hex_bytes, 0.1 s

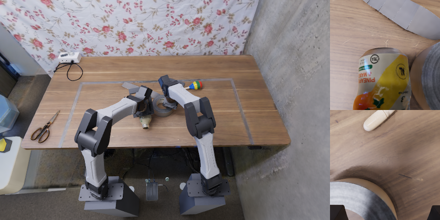R 37 874 584, 14 92 37, 93 1 -38, 30. L -111 857 532, -2 85 53, 98 -9 18, 62. Camera 899, 0 84 55, 100 -1 0

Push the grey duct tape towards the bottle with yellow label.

800800800800800800FFF800800800800800800B44
